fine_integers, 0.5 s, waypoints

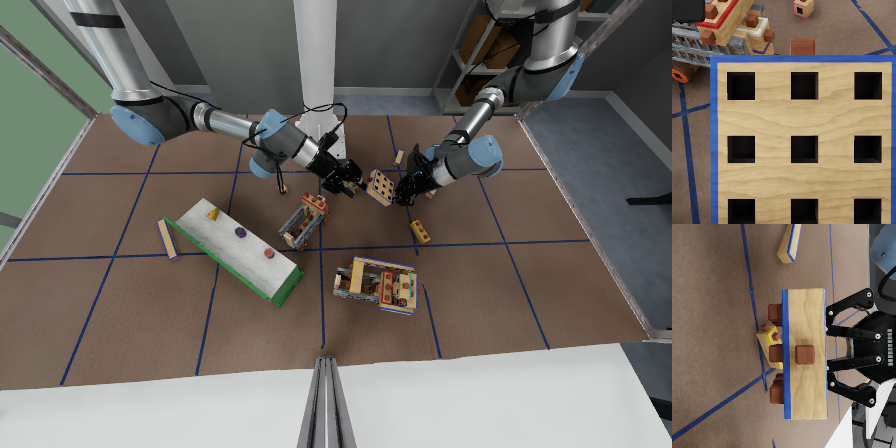R 496 116 268, 30 78 -55, 9 55 83, 58. L 471 258 180, -9 -54 -84, -95 30 -10, 31. Camera 857 1 809, -41 7 -91, 6 100 5
49596,11571,26839,3291,25582,13545,5769,47101,25755,17967,15497,-21885,5693,3137

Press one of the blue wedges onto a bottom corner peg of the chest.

43595,15327,24760,3263,25395,13706,5780,47027,25802,18005,15478,-21874,5677,22
